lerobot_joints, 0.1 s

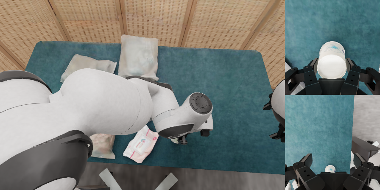R joints -11 -36 -17 -148 -11 113 24, 314 -427 313, 0 0 -100, -100 -1 0, 85. L joints -24 23 -28 -128 21 147 -24, 326 -187 66, 0 0 -100, -100 -2 0, 56. Camera 106 -37 859, 44 4 -89, 8 -100 0
{"right_j1.pos": -10.7, "right_j2.pos": -36.2, "right_j3.pos": -16.7, "right_j4.pos": -148.4, "right_j5.pos": -10.5, "right_j6.pos": 113.0, "right_j7.pos": 24.2, "right_grip.pos": 100, "left_j1.pos": -24.1, "left_j2.pos": 23.3, "left_j3.pos": -27.9, "left_j4.pos": -128.1, "left_j5.pos": 20.5, "left_j6.pos": 147.5, "left_j7.pos": -23.6, "left_grip.pos": 66}

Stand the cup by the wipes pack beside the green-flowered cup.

{"right_j1.pos": -10.7, "right_j2.pos": -36.2, "right_j3.pos": -16.7, "right_j4.pos": -148.4, "right_j5.pos": -10.5, "right_j6.pos": 113.0, "right_j7.pos": 24.2, "right_grip.pos": 100, "left_j1.pos": -24.3, "left_j2.pos": 23.5, "left_j3.pos": -27.7, "left_j4.pos": -128.0, "left_j5.pos": 20.8, "left_j6.pos": 147.7, "left_j7.pos": -23.8, "left_grip.pos": 66}
